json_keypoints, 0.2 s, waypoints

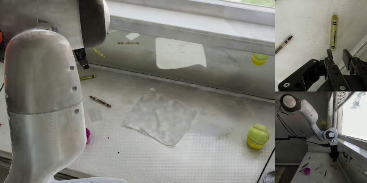R 656 108 79, 4 -17 -98, 94 33 -1, 25. Camera -192 -139 873, 67 4 -74, 6 -100 0
{"arm": {"points": [650.5, 128.6, 197.3, 634.4, 101.1, 79.4, 677.3, 115.9, 78.8]}}

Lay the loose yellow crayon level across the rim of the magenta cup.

{"arm": {"points": [647.7, 134.1, 187.6, 631.5, 106.3, 69.8, 675.2, 121.3, 69.3]}}
